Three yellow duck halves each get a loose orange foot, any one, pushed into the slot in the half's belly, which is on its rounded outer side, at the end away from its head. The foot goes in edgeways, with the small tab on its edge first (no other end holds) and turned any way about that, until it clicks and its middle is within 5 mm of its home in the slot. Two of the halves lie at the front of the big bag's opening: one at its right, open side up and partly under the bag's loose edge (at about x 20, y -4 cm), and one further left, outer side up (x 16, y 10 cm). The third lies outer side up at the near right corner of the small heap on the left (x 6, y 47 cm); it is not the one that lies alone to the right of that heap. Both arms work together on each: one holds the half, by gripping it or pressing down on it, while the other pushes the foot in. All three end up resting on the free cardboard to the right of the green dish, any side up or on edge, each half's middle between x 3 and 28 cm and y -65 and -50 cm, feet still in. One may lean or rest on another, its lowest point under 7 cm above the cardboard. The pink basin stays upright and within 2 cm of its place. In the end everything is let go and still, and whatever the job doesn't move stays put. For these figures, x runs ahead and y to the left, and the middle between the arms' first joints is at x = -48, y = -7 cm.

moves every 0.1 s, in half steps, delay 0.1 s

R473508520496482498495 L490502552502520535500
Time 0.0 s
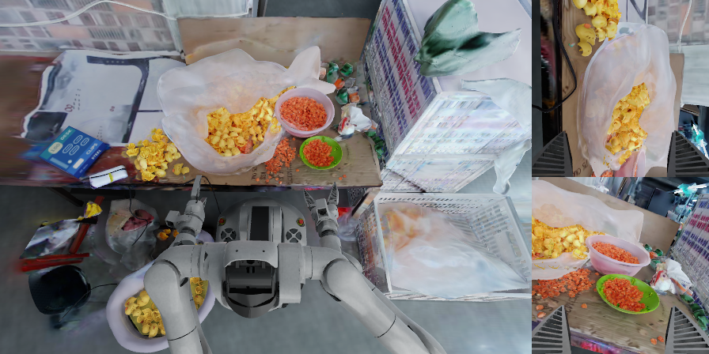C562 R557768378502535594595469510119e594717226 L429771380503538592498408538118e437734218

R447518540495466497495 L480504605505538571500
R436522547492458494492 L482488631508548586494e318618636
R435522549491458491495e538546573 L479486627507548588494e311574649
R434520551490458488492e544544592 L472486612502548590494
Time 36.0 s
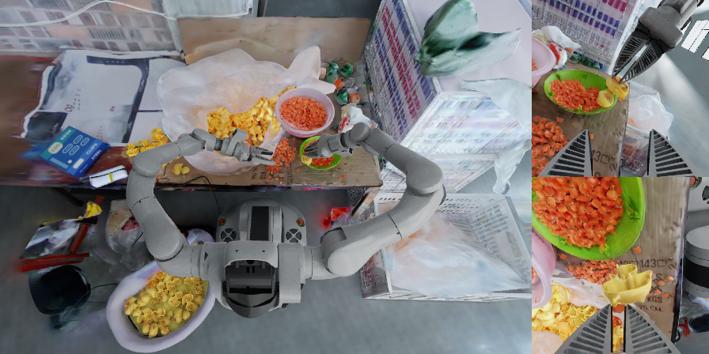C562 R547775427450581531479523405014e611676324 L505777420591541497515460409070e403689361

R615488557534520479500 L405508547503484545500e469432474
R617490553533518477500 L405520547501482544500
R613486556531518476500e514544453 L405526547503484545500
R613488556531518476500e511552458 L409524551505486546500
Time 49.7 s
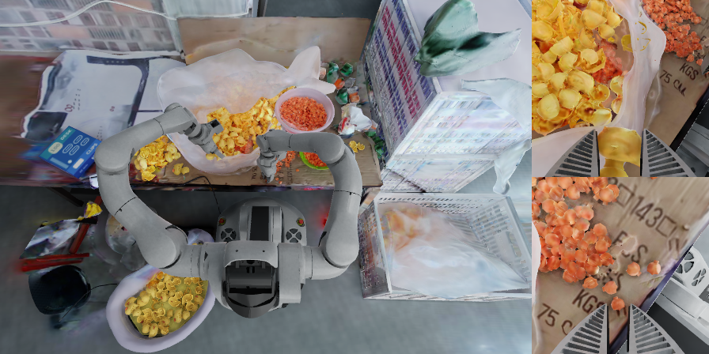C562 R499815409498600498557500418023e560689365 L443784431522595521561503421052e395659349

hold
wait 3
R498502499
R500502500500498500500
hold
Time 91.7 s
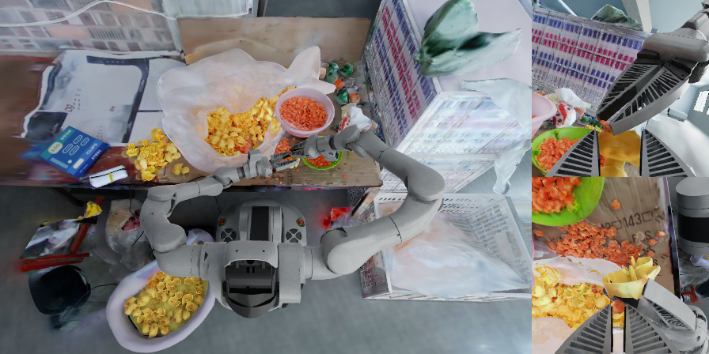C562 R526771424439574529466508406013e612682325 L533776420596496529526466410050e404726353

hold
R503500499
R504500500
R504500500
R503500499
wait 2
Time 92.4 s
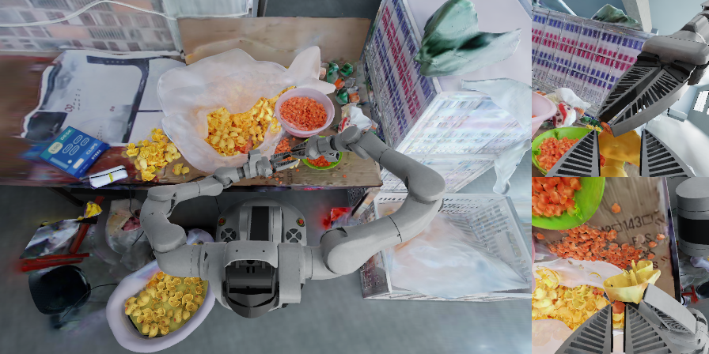C562 R527771423439574529465508407013e612682324 L533776420596496529526466410050e404726353

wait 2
R500500500
R502504501
R504506500
R506508501
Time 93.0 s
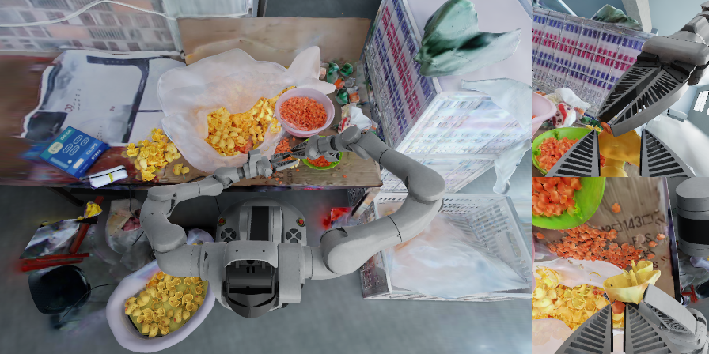C562 R527771424439574529466509406013e612683324 L533776420596496529526466410050e404726353

R509508500
R509508500
R507506499
R504504500
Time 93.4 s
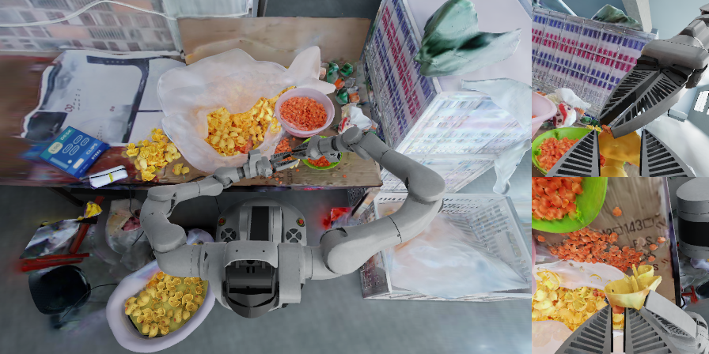C562 R529772424439574529466509406013e612683324 L533776420596496529526466410050e404726353

R504504500
R502504501
R502504501
R502504501
R502504501
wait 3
R502500501
R500498500
R500498500501500498514
R502500501501500498511
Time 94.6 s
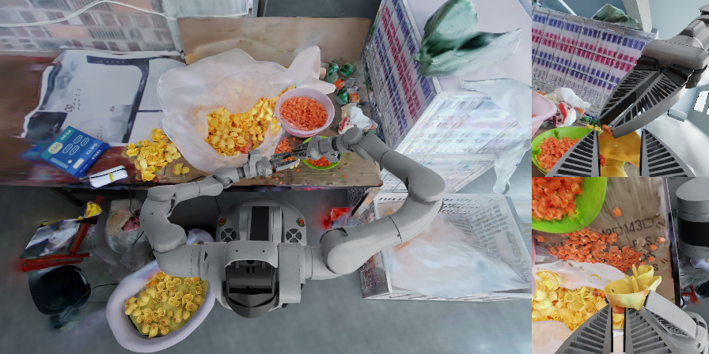C562 R529773423439573529466509406016e612683324 L533776420596496529526466410050e404726353

R500500500500500500506
hold
hold
hold
R498502499
R497502501
R497502501
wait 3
R497502501
R496502503
R499500502500500500487
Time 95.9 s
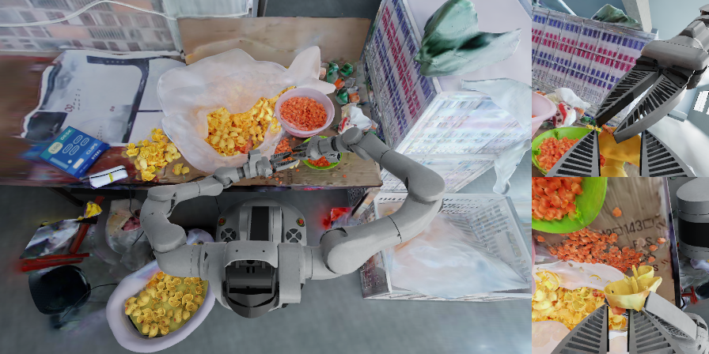C562 R529773423439574529466509406023e612683324 L533776420596496529526466410050e404726353

R499500502500500500487
R501500503500500500494
hold
hold
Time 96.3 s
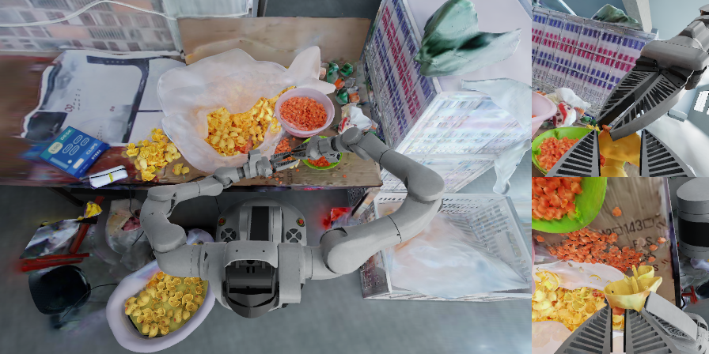C562 R528773424439574529466509406014e612683324 L533776420596496529526466410050e404726353

hold
R500498500500500500506
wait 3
L501500498500500500522
L501500498500500500522
L500500500500500500515
R498496499
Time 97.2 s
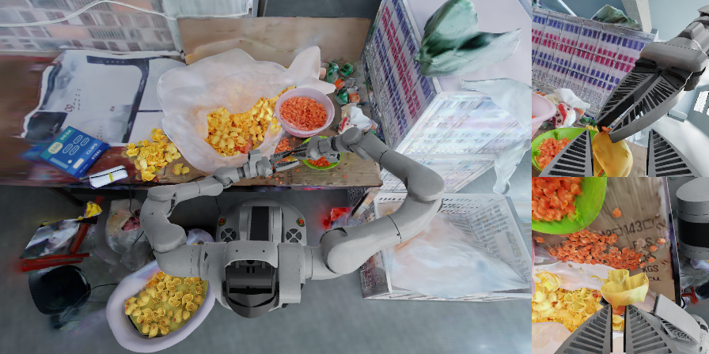C562 R529773424439574529466508406014e612683324 L533776420596496529526466409069e404726353

L487502495
L474502493
R546494511507500488500 L449504484
R593490521513502475500 L431506477
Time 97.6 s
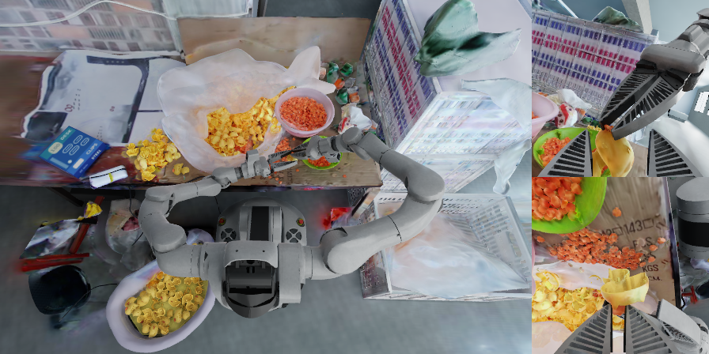C562 R530773424440574529466510406014e612683323 L529775420595496529526466410069e401725352

R615492523517504468500 L430510478531498523500
R616494521517504464500 L440512481562498545500
R617496522518504462500 L440494506574500549500
R617496522518502462500 L439496520575502551500e443440476
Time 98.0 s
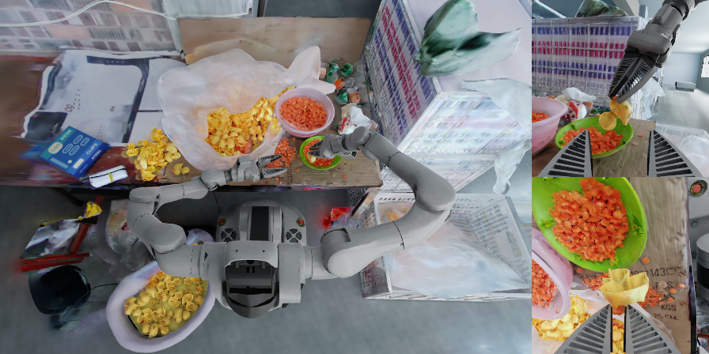C562 R553774427460583538470527409014e615681317 L517779414595508529529499404069e391718348

R616498521516502461500 L444502529574506553500e453446477
R616500521515502458500 L445514534571508554500
R616504521514502457500e504510484 L451514542569514553500
R614506520513502459500e503514490 L455510546568520555500
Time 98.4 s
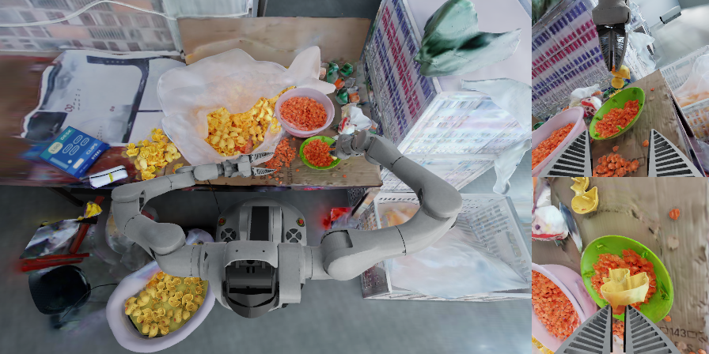C562 R577775431486587548480545413014e616679313 L507781418591527532511557418069e383707345

R609528513507502461500 L458510548568524555500
R610538516507502458500 L462508550566528554500
R603554519505502457500 L465510549564532555500
R600572517503502456500 L467514548561536555500e512474516
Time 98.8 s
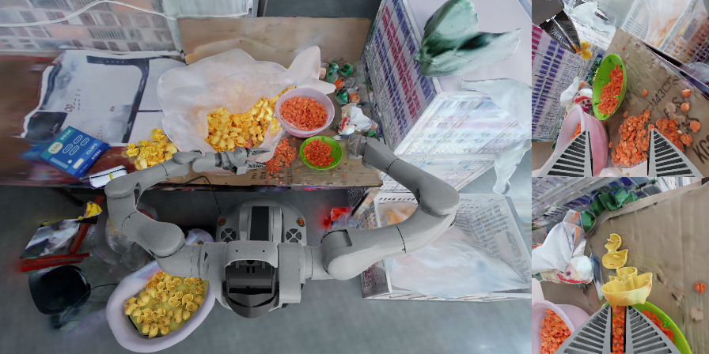C562 R600779436511583554493555417014e615680315 L499785426582547532469585457069e382698346

R583588519500500462500 L469514549558542556500e520478522
R570604517499500468500 L473518542555546554500
R540574506498500483500 L476518541550550554500
R513538489496500495500 L478512545549552553500
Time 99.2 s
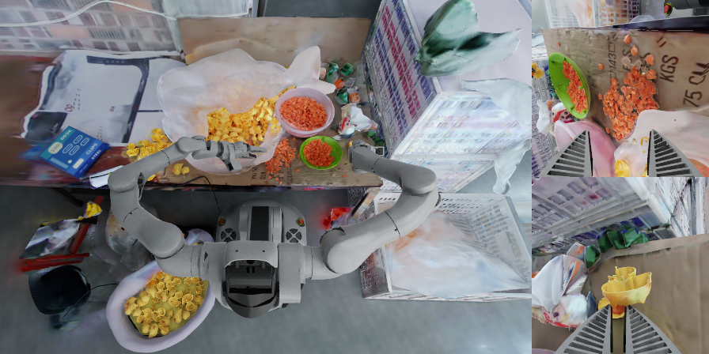C562 R616794441531577556506557418014e611683326 L491790435569565532430571507070e387693351

R501506498 L479514543546556554500
L481516540542560552500
L485520540538564552500
Re495492509 L487524541535564553500
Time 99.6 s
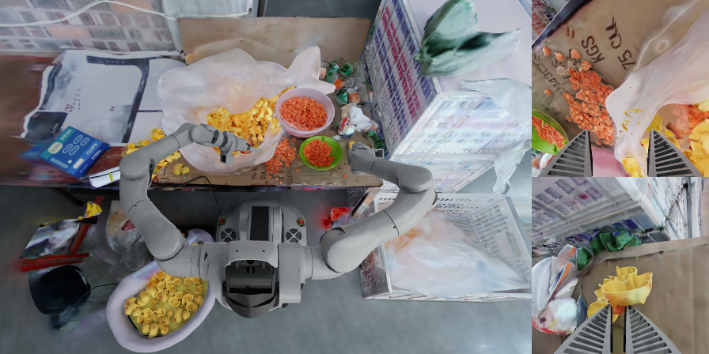C562 R617797440532577555506556418014e611684327 L485796443553579530423530557070e398686358

Re495492509 L499536536530560546500e586488535
R499496502 L511550531524556540500e590504530
L515536515511532522500
L516508504503510506500
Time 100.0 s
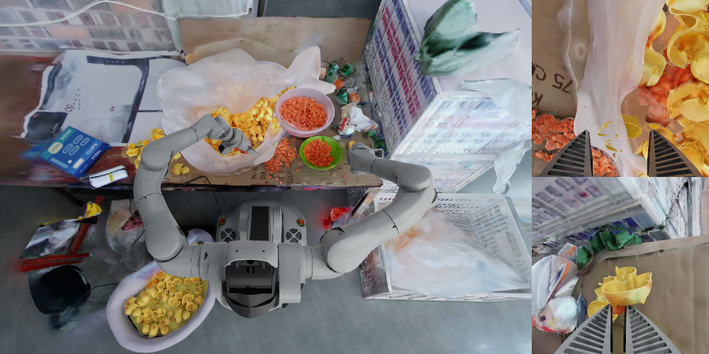C562 R616797440532577555507556418014e610683328 L483804450538588527448496585070e413683365

L505500503
hold
hold
hold
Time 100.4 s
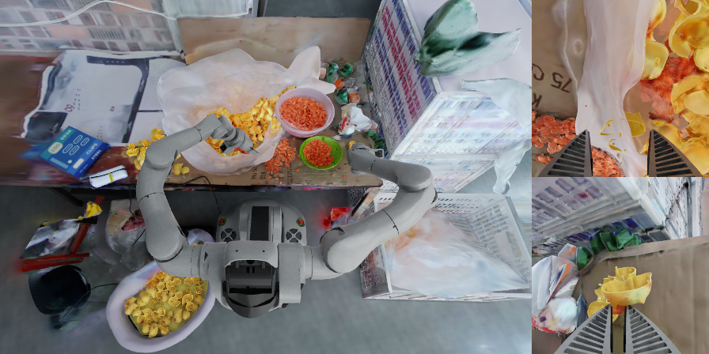C562 R617797440532577555506556418014e610683328 L484805450538588527450495587070e417683366

hold
R500514500 L502508508500516500500
R500526500 L506516514500532500500
R498530499 L515520515501538498500
R497528501 L519524510499538497500
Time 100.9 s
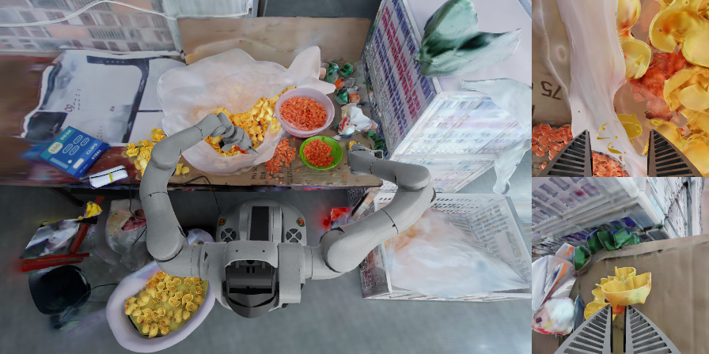C562 R617799440532577555506556418014e610684329 L484807452541589522463494593070e421686367

R497522501 L521532507499526497500
R498518499 L525538504501516498500
R497510501 L522534498498508499500
R496502503 L516526495
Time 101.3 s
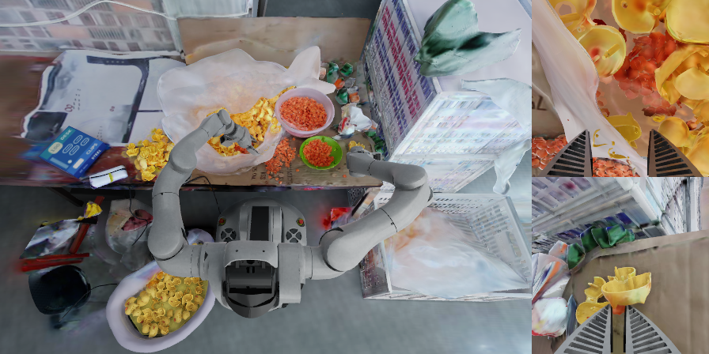C562 R617803440532577555507556417014e610686330 L487812455544588515479494598070e433694368

R496500503500500500516 L512516495
R496500503500500500516 L510510494
R499500502500500500511 L509506496
L507504495
